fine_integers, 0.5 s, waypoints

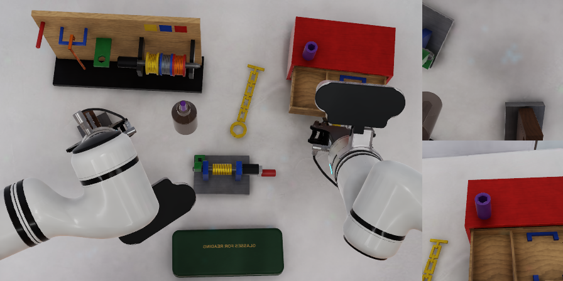R 425 -142 51, 53 -3 -85, -6 -100 -1, 28. L 381 200 76, 36 24 -90, -55 84 0, 5. Camera 157 26 916, 26 2 -96, 7 -100 0
42469,-14189,5056,30079,-939,8599,2753,38105,20022,7580,-7690,25941,1762,484

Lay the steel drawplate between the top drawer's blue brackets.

41131,-13484,7589,30572,-970,8448,2774,38220,20082,10377,-7668,25925,1766,0
